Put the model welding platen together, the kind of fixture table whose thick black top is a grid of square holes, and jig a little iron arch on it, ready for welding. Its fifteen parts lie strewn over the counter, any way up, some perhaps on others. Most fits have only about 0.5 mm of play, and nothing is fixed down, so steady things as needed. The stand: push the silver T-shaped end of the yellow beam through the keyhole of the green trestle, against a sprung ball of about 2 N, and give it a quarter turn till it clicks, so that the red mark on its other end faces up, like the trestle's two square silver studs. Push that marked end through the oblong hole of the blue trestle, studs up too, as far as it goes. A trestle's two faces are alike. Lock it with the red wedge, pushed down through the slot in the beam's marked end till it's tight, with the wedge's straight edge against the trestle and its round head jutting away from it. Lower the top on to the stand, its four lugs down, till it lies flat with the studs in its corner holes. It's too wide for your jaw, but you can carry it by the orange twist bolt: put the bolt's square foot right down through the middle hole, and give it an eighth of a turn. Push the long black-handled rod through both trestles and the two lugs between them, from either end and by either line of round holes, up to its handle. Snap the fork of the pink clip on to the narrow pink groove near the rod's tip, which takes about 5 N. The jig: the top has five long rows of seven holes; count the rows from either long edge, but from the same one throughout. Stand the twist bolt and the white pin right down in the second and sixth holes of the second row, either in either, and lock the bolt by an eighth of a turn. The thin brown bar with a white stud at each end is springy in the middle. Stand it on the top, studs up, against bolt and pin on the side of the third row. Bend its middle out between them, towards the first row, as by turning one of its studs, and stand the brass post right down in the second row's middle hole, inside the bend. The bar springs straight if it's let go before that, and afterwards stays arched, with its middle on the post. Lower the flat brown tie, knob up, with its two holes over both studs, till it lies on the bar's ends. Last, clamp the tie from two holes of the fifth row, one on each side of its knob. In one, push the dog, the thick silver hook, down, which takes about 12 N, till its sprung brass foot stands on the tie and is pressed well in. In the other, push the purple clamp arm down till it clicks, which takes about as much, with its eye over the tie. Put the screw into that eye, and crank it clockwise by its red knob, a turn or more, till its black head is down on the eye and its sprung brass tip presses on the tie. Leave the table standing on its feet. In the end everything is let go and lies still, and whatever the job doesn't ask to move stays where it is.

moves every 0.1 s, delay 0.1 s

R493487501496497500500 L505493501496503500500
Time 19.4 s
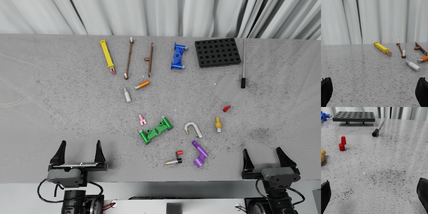C568 R582669281496524597600493506100 L436657284498497600600506502100

R487473501492493500500 L510486503492506499500
R485466502492492499500 L512482504491507499500
R482452504494491499500 L514475505491508499500
R480449507493490499500 L516473505490508499500
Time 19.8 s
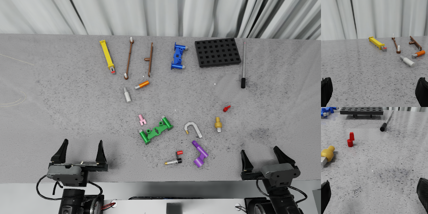C568 R578664281489535593599494514100 L439655285504507600600506496100

R478448508492490499500 L517472506488509499500
R476449510491489498500 L518473507488509499500
R474451511491488498500 L520474508488509499500
R473453512491489498500 L520475508488509499500
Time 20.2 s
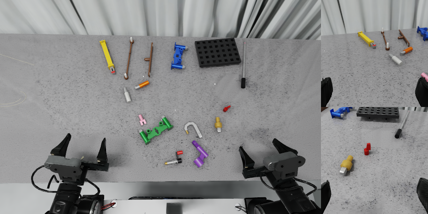C568 R571652283479546586596496526100 L444648286513521597599505486100

R471455513492488498500 L521475508488510500500
R469457513491488498500 L522475508487510500500
R470460513492489497500 L522477508488509500500
R468462513492489497500 L525477509487510501500
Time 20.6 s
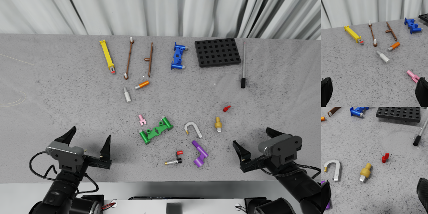C568 R562642287469557576592498539100 L450641288522535591597505475100

R466464513492489497500 L527477510486511501500
R473470510494491498500 L521480508488508501500
R482475507497493499500 L522482507488508501500
R488480504499495499500 L524483506488509502500
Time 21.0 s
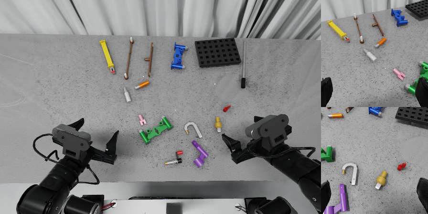C568 R553636291464566566588500548100 L457636291529548583594503465100

R490481502500496500500 L525484506488509502500
R493482501 L517488503492505500500
R496484501 L514490502494504500500
R498484500 L512490502494504500500
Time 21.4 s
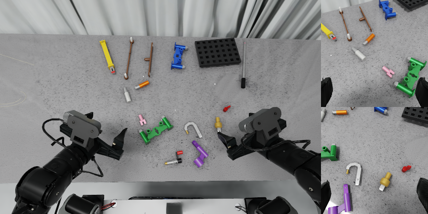C568 R550636292463568563586500551100 L463633293534557575591502458100

R500484500 L513490502494504501500
R500484500 L512490501495504501500
R500484499 L512491500495504500500
R500487500 L509492499496503500500
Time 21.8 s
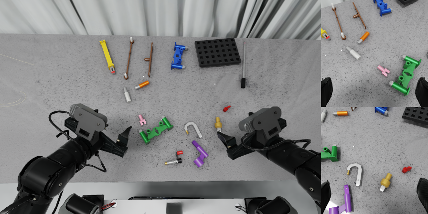C568 R550634292462568563586500551100 L466632294535563570589502454100

R500492499 L510492499496503500500
R500496499 L511491498496504500500
R500498499 L509491498497503500500
L506493497
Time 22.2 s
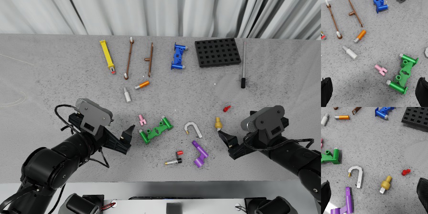C568 R550632292462567564586500551100 L468632295536566566588501452100

L504494496
L502494497
L502494497
L502494497
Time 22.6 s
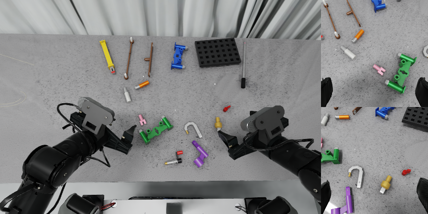C568 R550632292462567564586500551100 L469632295536566566587501451100

L502495497
L501497498
L501498499
hold
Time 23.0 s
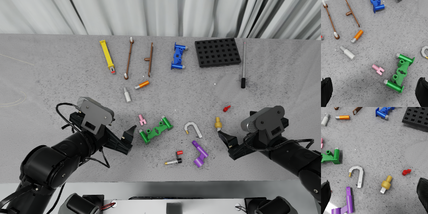C568 R550632292462567564586500551100 L469630294536566565587501451100

hold
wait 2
R500495515500503500500 L500495514500497500500
R500490529500506500500 L499491528500494500500
R500491532500506499500 L498490530500493500500
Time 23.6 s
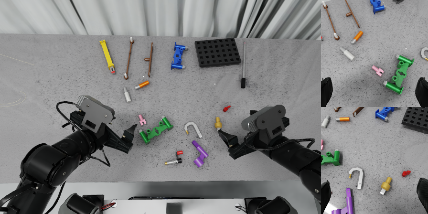C568 R550629295462565566587500550100 L470629297536567565588500452100

R501494538499508499500 L495490534501492500500
R502497542499508499500 L493489538501491500500
R503492545500509500500 L492489541502491500500
R505492546501509500500 L491489543503491500500
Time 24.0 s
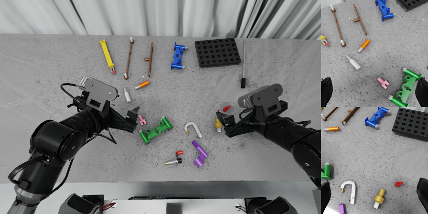C568 R549628307468568566590501543100 L470627309530568566591499460100

R506493547501510500500 L490490544503491500500
R508494546502510500500 L490489543503490500500
R509495546502509500500 L488490543504490500500
R511496546503509500500 L486491542504490500500
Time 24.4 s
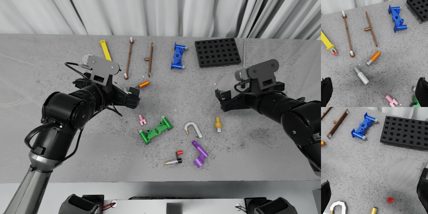C568 R551627322475569568594501534100 L470627323524569568595498468100

R511496543503509500500 L486490539505491500500
R510495529503506500500 L488489527505494500500
R510494524503505500500 L488488521505495501500
R510493520503505500500 L488488518505495501500
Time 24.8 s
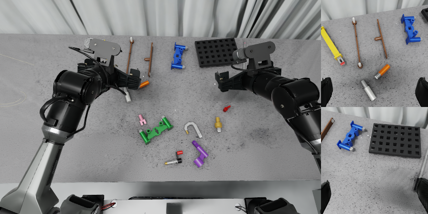C568 R553629333480569569596501527100 L468629335519570569597498475100

R510492520504505500500 L488487517505495500500
R510492517504504500500 L488488514505495500500
R509491514504504500500 L489486511506496500500
R509490511504503500500 L490485509506497501500
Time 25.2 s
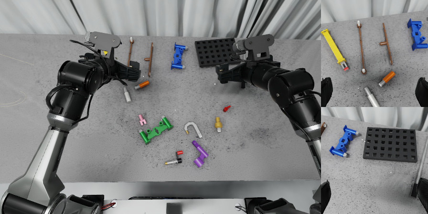C568 R554630339483570570597501523100 L467630340516570570598498479100

R508489507504502500500 L490483506506498501500
R508488506504502500500 L490483505506498501500
R508488507504502500500 L490484504506497501500
R508489507504502500500 L490484505506497500500
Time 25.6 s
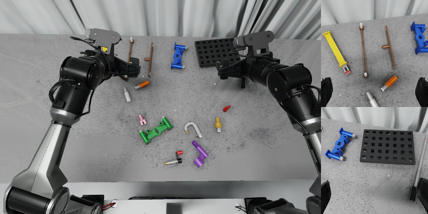C568 R555631342484570570598501522100 L466630343515570570598498480100

R508489506504502500500 L490483504506497500500
R507489503504502500500 L491482502506498500500
R506487501505502500500 L491481499506499501500
R506486499505501500500 L492481498506499501500
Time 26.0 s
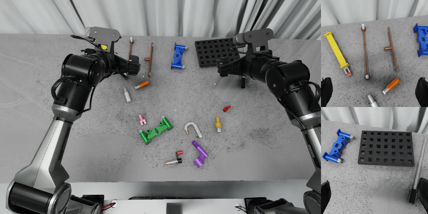C568 R556632344485570570598501520100 L466631345514570570598498482100

R506486499505501500500 L492481497506499501500
R505487498504501500500 L492482497506499501500
R505487498504501500500 L493483497505499500500
R505487498504501500500 L495486497504500500500
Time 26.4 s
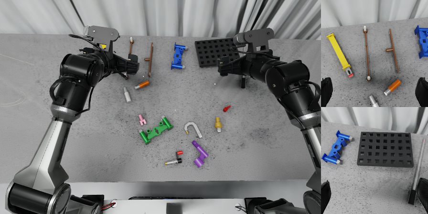C568 R556631344486569571598500520100 L464628345513568572598499483100

R504489498503500500500 L498493498
R503492498 L500497499
R501497499
hold
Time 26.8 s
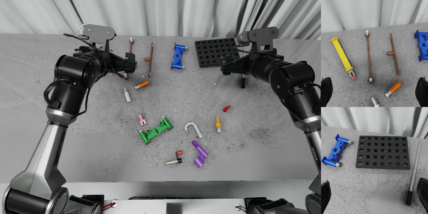C568 R557628344486567572598500519100 L464626344513566574599499483100

hold
hold
R487506497498498501500 L496509512498496500493
R475511494496496501500 L491517524496492499493
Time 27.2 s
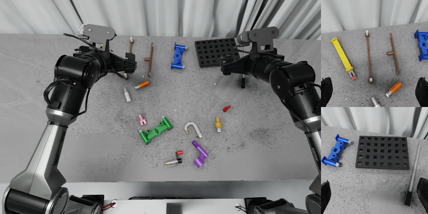C568 R557628344486567572598499520100 L464626345513566574599500483097

R469514492495495501500 L489522530495490499500
R465519490493494501495 L486529532494488499491
R464524488491494500495 L484530531493488499491
R464526487490494500500 L482531530493487499495
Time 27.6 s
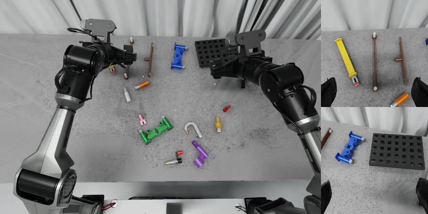C568 R546631341480569569596502527096 L460634356506569572600498494086

R473522490492496499500 L486523521495490499500
R474521488492496499500 L485524518495489500492
R472521485492496499500 L483526519495489500492
R467523482491495498500 L480529522494487500495
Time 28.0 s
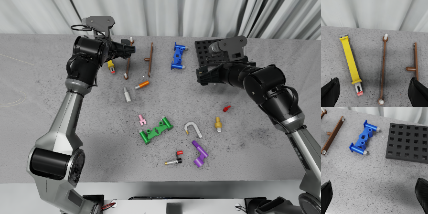C568 R537636338475573563595504532096 L457642364499572569600497505078

R475520486492496498500 L483524515495490500500
R476521484492496498493 L482524513495489500492
R475522482492496497493 L480525514495489500492
R470524478491495497500 L478528517495487500495
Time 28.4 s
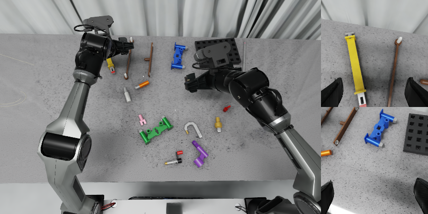C568 R528640334472577558593506537089 L453651372492575566599496515070

R477522481492497497500 L480522510495490501500
R477522479492496497500 L480522508495490501493
R476522476491496496500 L480522508496489501493
R473525473491495495500 L478524510496488501500
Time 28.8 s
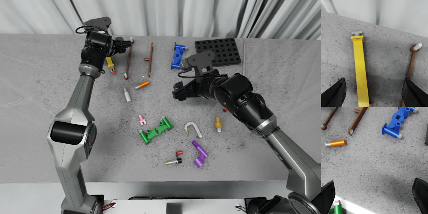C568 R519644328470580552591507542089 L448661378487578562597497525063

R472527469490495494493 L480520505496490501500
R472526468491495494493 L483512500497492501500
R474525467491495494500 L486505497497493502500
R477524466491495494500 L490497496499495502500
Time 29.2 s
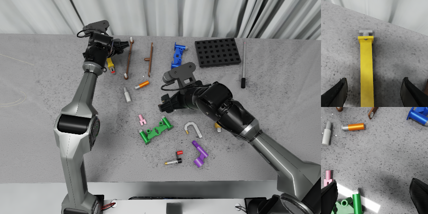C568 R508650319469584544588508548083 L444670381482579558594497533063

R478524465491495493500 L492494495499496502500
R480523466492495493500 L493492493499497502500
R488519474493497494500 L494492493498498502500
R493517477494497494494 L494492493498498502500
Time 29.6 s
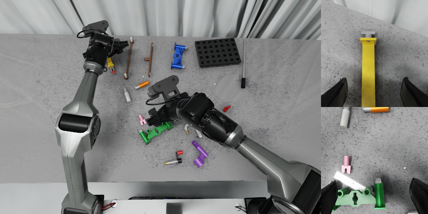C568 R499655310468588537584508553083 L444670382481579558594498534063

R495516479495498494494 L494492492498498502500
R495515478495498494500 L495493493
R497515480495498493500 L496494495
R500515482495499493500 L498494497
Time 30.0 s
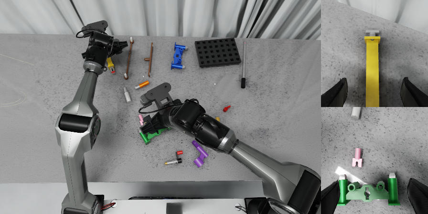C568 R495658305468589533583509555077 L442669381479580556594500535063

R502513485496499493500 L499496498
R503511488496500494500
R504511489497500494500
R504511488497500494500
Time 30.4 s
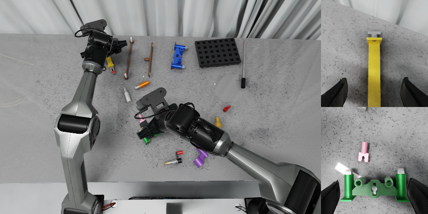C568 R493659303469590532582508556077 L442668380479579557593500536063

R503511487496499494500
R504511488496499494500
R506511490497500494500
R507509491497500495500
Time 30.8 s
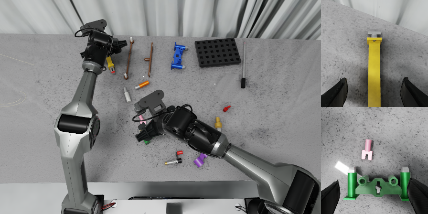C568 R492660301470590531582508557077 L442668380479580557593500536063

R507508492497500495500
R508508493497501495500
R508508493497501495500
R508508493497501495500
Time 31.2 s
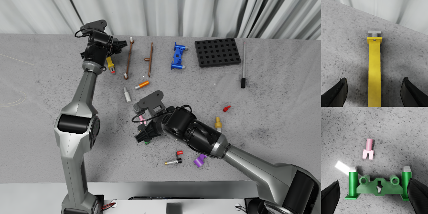C568 R492660301470590531582508557077 L442668380479580556593500536063

R507508494497500495500
R506506496498500496500
R504505498
R502503499
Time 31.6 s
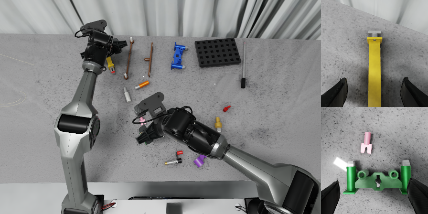C568 R494661299473592529582506557077 L442668380479580556593500536063

R501502500
hold
hold
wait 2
R499510502497500496500 L498508506500500500483
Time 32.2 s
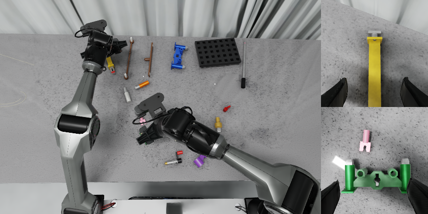C568 R494662299474592528582506557077 L442668380479580556593500536063

R498518504495501492500 L496514510500500500483
R498517504495501492500 L496514511500500500491
R498514504496500494500 L497515512500500500492
R499510504498500496500 L498512513501500499492
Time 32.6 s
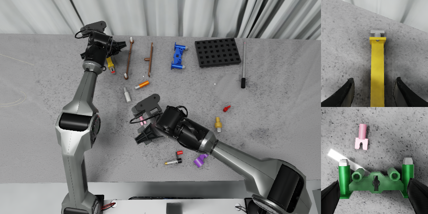C568 R493669299482596523583502556077 L440672382478580555593501537043

R499508504498500497500 L499510512
R500506504499500497500 L499509510
R500504504 L501507509
R500503504 L502506510
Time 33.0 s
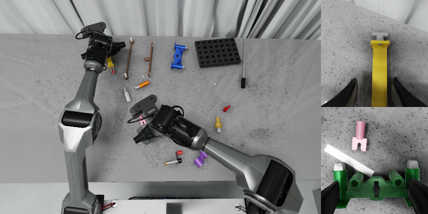C568 R493673300486597521583500556077 L439676384477581554593501538039

R500503504 L502505510
R500502504 L502505509
R499501504 L501504508
R500502504 L502503507
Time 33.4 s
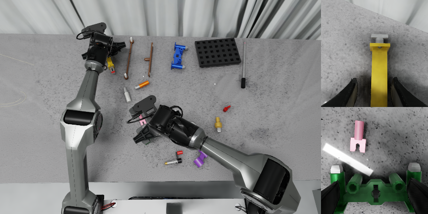C568 R493674301486597521583500556077 L439678386477581554593501538039

R500502503 L502501506
R501502503 L503499506
R501502502 L503499505
R501502502 L503499505
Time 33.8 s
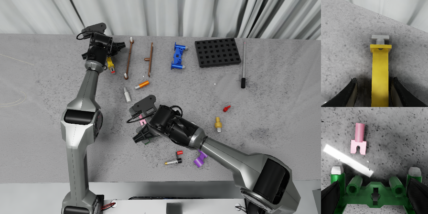C568 R492674301485597522583500556077 L438679386477581555593501538039

R502502502 L504499504
R502502502 L503499504
R502501502 L502499502
R501501501 L501499501
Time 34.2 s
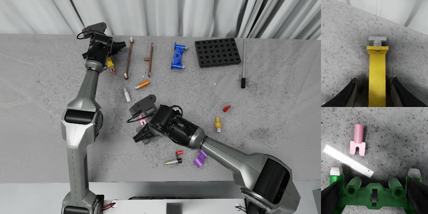C568 R492674301485596522583500556077 L439679387478580556593500537039

hold
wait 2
R501501498499503500500
R501501497499507500500
R501501497499507500500
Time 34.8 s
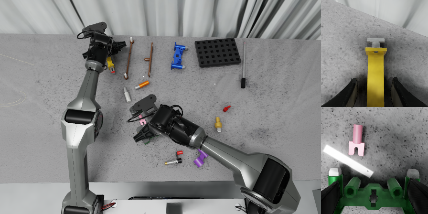C568 R493674302485596522584500555077 L439678387479580556593499536039

R501501497499505500500
R501501497
R501501497
R501501497
